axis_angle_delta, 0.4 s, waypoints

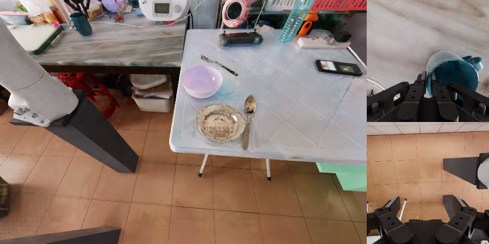R 321 -252 299, -5 1 -100, -100 4 5, 85. L -113 837 96, -5 -3 -100, -88 -48 5, 7. Camera 521 -70 441, -7 54 -84, 100 7 -3

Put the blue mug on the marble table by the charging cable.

left position: 0.3 -0.1 2.5; rotation: 0.10 0.22 0.97 0.6; gripper: 3.2
